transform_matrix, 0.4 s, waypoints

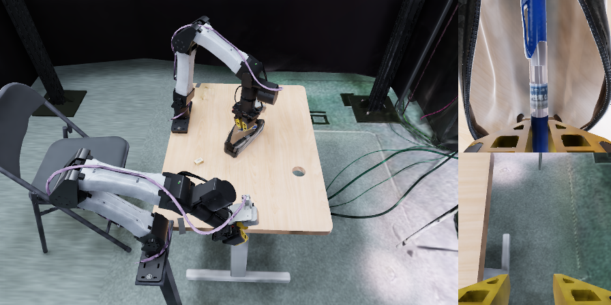R 265 -312 140, 69 0 -72, -1 -100 -1, 29. L 265 169 88, -9 -13 -99, 80 -60 1, 10. Camera 241 -775 953, -2 68 -73, 100 4 0
right matrix: 0.724 -0.006 0.690 0.265 -0.010 -1.000 0.002 -0.312 0.689 -0.008 -0.724 0.140; gripper: 0.029
left matrix: 0.598 0.797 -0.086 0.265 0.787 -0.604 -0.126 0.169 -0.152 0.008 -0.988 0.088; gripper: 0.010

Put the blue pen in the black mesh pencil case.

right matrix: 0.723 0.006 0.691 0.265 0.003 -1.000 0.006 -0.312 0.691 -0.002 -0.723 0.140; gripper: 0.030
left matrix: 0.607 0.786 -0.117 0.261 0.775 -0.618 -0.133 0.167 -0.177 -0.011 -0.984 0.075; gripper: 0.000
